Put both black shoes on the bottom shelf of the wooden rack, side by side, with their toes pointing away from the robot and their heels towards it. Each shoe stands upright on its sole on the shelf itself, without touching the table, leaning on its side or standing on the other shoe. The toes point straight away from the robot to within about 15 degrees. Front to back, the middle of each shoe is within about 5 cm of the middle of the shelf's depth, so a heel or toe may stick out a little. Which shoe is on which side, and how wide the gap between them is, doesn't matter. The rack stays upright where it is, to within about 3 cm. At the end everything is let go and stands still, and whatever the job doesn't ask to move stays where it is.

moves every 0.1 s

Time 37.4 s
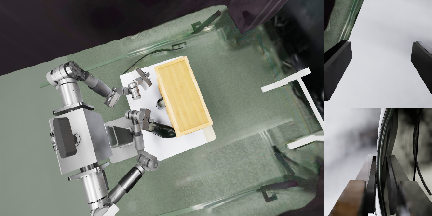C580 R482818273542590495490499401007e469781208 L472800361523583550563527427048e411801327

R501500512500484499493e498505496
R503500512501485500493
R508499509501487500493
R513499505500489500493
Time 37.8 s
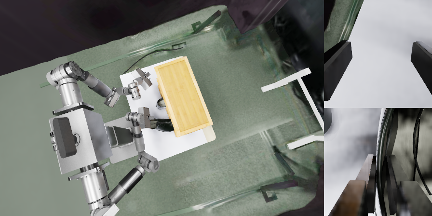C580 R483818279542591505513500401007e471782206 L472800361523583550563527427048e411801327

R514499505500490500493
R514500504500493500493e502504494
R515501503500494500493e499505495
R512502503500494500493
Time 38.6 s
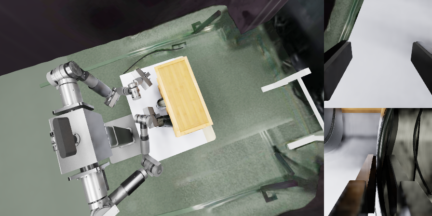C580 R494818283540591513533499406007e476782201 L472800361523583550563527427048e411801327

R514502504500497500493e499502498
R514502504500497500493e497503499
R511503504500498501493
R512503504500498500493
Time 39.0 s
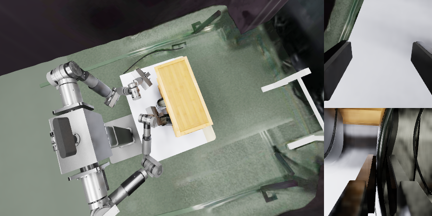C580 R499819285539591515538499407007e476782200 L472800361523583550563527427048e411801327

R512502504500497500493
R513502504
R513501505500498500493
R511501505e498501501
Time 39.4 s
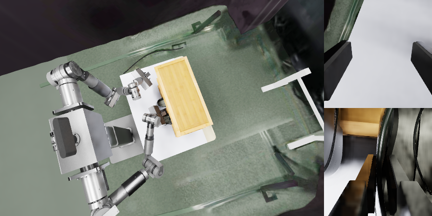C580 R505820287538591516541499409007e478781200 L472800361523583550563527427048e411801327

R510502504500498500493e496503501
R506503503
R507502503501499500493
R507501503
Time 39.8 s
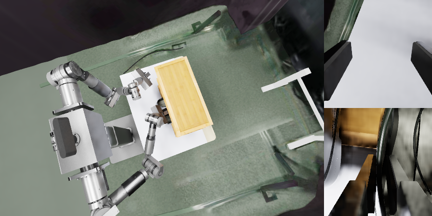C580 R508821288538591518543500410007e478781200 L472800361523583550563527427048e411801327

R505501501
R505501502
R505501502
R505501501
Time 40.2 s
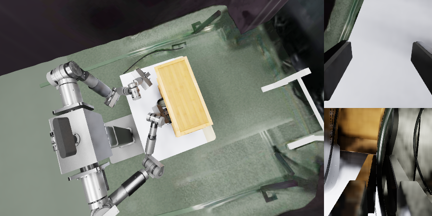C580 R510822289538591518543500410007e478780200 L472800361523583550563527427048e411801327

R505501501e495502503
R505501501e494502503
R502502501
R502501502
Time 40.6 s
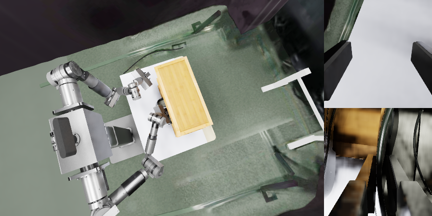C580 R512822289538591518543500410007e477781201 L472800361523583550563527427048e411801327

R503500501
R503500501
R503500501
R502500501
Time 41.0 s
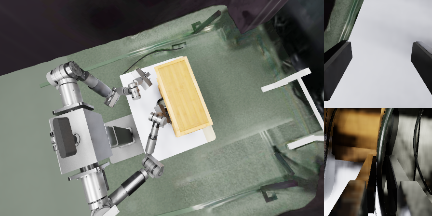C580 R513823289538591518543500410007e477780201 L472800361523583550563527427048e411801327

R501501501
R501502501
R501502500
R501502500
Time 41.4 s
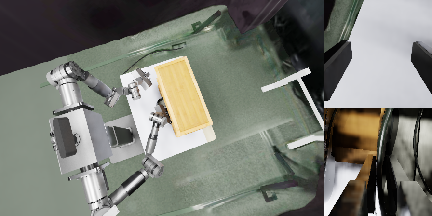C580 R514823290538591518543500410007e477780201 L472800361523583550563527427048e411801327

R501502500499499500493e495502502
R501502500e495502503
R500502501
R501502501
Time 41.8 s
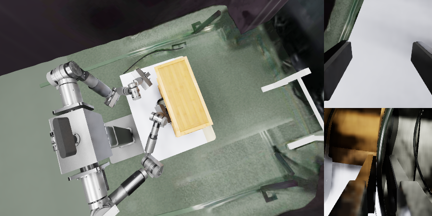C580 R514824290538591517544499410007e476781202 L472800361523583550563527427048e411801327

R501502501
hold
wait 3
R499500500500500501540
R500500500500500501540
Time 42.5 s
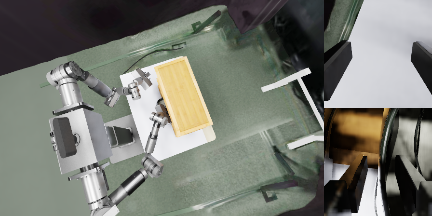C580 R515824290538591517544499410035e476781202 L472800361523583550563527427048e411801327

R500500500500501500524
hold
hold
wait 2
R501498500502500494500
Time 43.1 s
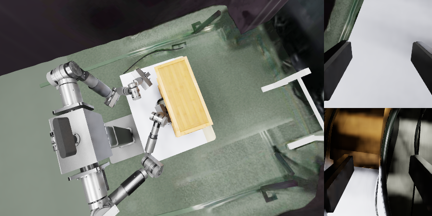C580 R515823291540590518544499410047e476781201 L472800361523583550563527427048e411801327

R502496500504500489500
R500497500504499488500
R500499499504499488500
R500498499504500488500
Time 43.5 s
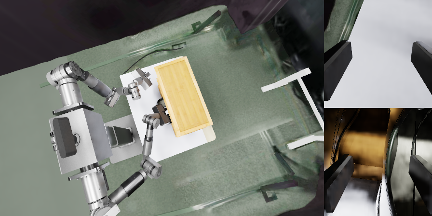C580 R516820292555580525544497410047e474786197 L472800361523583550563527427048e411801327

R500498499504500488500
R496495498503500491500
R493492496502500494500
R492489497502499495500
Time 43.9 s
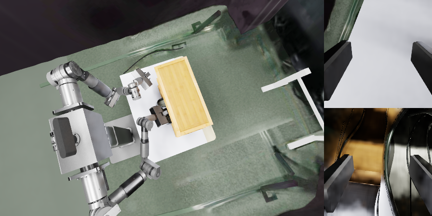C580 R514817291565570529544496410047e473789194 L472800361523583550563527427048e411801327

R492489497502500495500
R495494499501500497500
R494495498
R492492496e492504501
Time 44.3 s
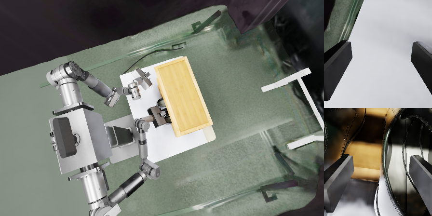C580 R512814289568568529544495410047e472790193 L472800361523583550563527427048e411801327

R491490497501500499500e492505501
R489492497
R491492497500500499500
R492491497500500500500
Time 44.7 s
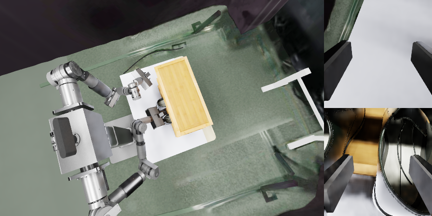C580 R509810287568567529543495410047e470791193 L472800361523583550563527427048e411801327

R491490497499500502500
R490490497499500503500
R491490497500500503500
R493492497
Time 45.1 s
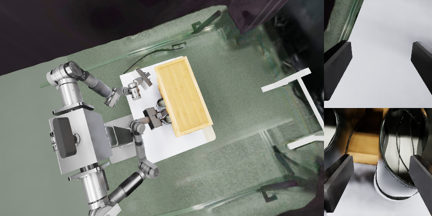C580 R504808285565570528543495410047e470790195 L472800361523583550563527427048e411801327

R493491497499500502500
R492489497499500504500
R492488498499500504500
R494490498
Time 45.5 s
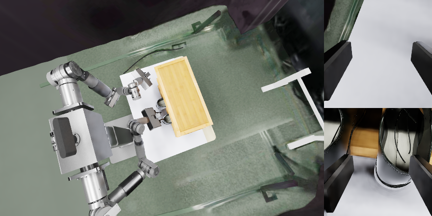C580 R501804284562574526543496410047e470789198 L472800361523583550563527427048e411801327

R497494500
Re505497500
Re505497500
hold
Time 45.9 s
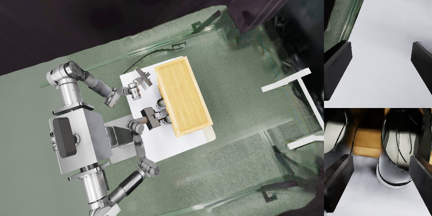C580 R500802284562574527544496410047e471788198 L472800361523583550563527427048e411801327

hold
hold
hold
hold
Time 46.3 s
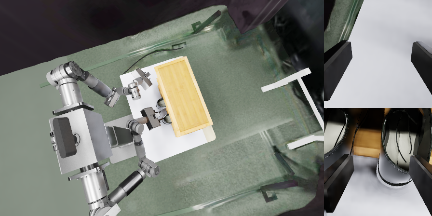C580 R500802284562574527544496410047e471787199 L472800361523583550563527427048e411801327

hold
hold
hold
hold
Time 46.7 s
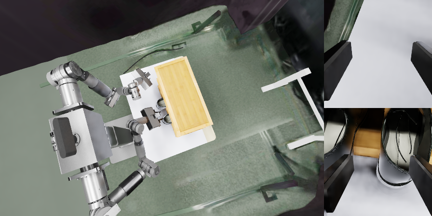C580 R500802284562574527544496410047e471787199 L472800361523583550563527427048e411801327

hold
hold
hold
hold
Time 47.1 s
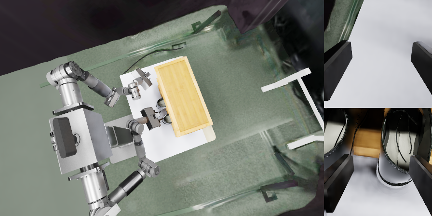C580 R500802284562574527544496410047e471787199 L472800361523583550563527427048e411801327

done
